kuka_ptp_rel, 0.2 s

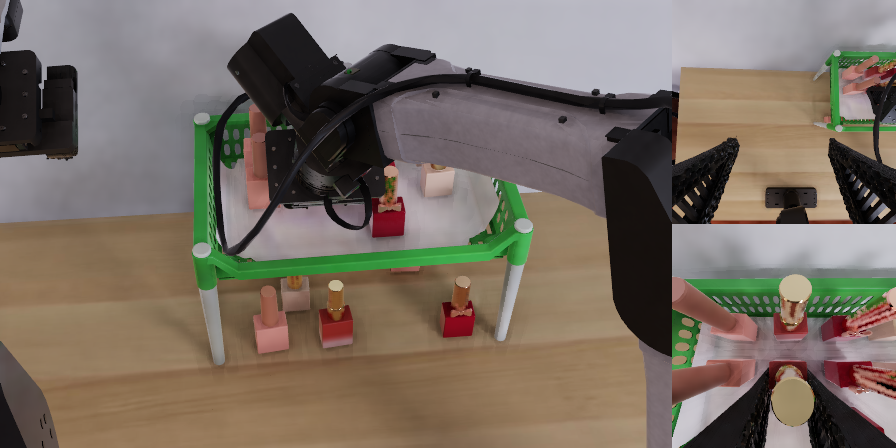R joints 42 105 87 -41 23 34, 387 28 151, 62 2 -79, 2 -100 -1, 31. L joints 12 78 99 -83 7 9, 283 273 300, 47 -1 -88, 1 -100 2, 94. Camera -250 64 742, 70 -6 -71, -8 -100 0

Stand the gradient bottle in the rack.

R: PTP_REL {A1 0.00, A2 0.01, A3 -0.06, A4 0.04, A5 0.00, A6 0.00}
R: GRIP(24.7)
